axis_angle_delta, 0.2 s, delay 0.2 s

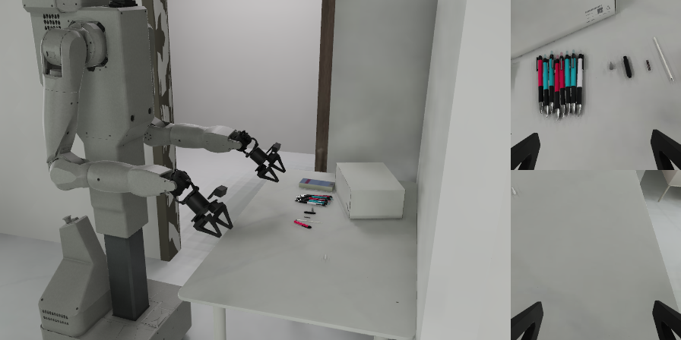R 597 -289 149, 79 -8 -61, 0 -99 12, 89. L 599 279 134, 77 7 -63, -3 -99 -14, 89. Base. Camera 1187 -1588 869, -33 88 -34, 94 35 0

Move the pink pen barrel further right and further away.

base: 1.8 -0.6 0.0
